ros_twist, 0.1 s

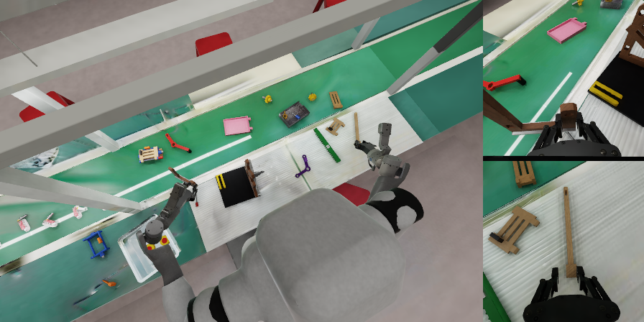R 214 -606 48, 58 -37 -72, -54 -84 0, 28. L 378 208 92, 52 -67 -53, -81 -59 -5, 22. Camera 129 95 1014, 26 -13 -96, -45 -89 0

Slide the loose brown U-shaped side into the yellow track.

right_twist: {linear: {x: 0.000, y: 0.000, z: 0.000}, angular: {x: 0.00, y: 0.00, z: 0.00}}
right_gripper: {position: 0.027}
left_twist: {linear: {x: -0.224, y: -0.115, z: 0.006}, angular: {x: -0.01, y: -0.03, z: -1.17}}
left_gripper: {position: 0.000}
